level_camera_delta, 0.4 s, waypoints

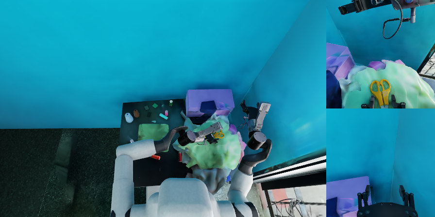R 485 906 475, 22 26 94, 97 0 -22, 71. L 292 1048 330, 76 60 24, 30 0 -95, 43. Camera 1198, -2 90 45, 100 2 0

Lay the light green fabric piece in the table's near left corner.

R500500500500500500500 L471460495500500500501
